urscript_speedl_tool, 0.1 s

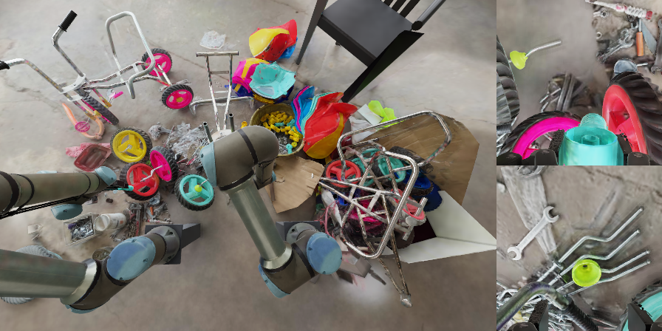R -156 1085 229, -32 91 25, -14 21 -97, 64. L -657 936 105, 25 97 3, -95 25 -19, 42. Camera 1290, 1 97 23, 100 -1 0

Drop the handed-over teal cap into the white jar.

speedl(in_tool([0.006, -0.007, 0.186, 0.00, 0.00, 0.00]), a=5) # right
rq_move(67) # right
speedl(in_tool([0.077, 0.272, 0.023, -0.23, -0.04, 0.06]), a=5) # left
rq_move(251) # left
